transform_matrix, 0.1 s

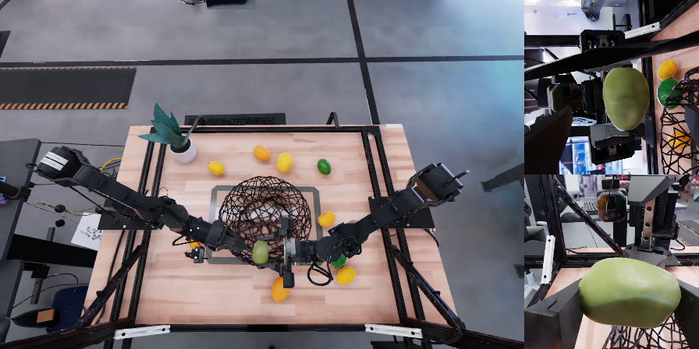R -170 20 222, 0 99 -14, 100 -1 -3, 55. L -157 71 234, -35 -92 -18, 4 18 -98, 79. Camera -253 14 919, 41 0 -91, 0 -100 0
right matrix: 0.031 1.000 0.003 -0.170 0.140 -0.007 0.990 0.020 0.990 -0.030 -0.141 0.222; gripper: 0.055
left matrix: -0.936 0.041 -0.350 -0.157 0.351 0.176 -0.920 0.071 0.024 -0.984 -0.179 0.234; gripper: 0.079

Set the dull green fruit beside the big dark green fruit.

right matrix: 0.030 1.000 0.004 -0.165 0.197 -0.010 0.980 -0.028 0.980 -0.028 -0.197 0.217; gripper: 0.015
left matrix: -0.937 0.042 -0.347 -0.141 0.348 0.181 -0.920 0.115 0.025 -0.983 -0.184 0.239; gripper: 0.080
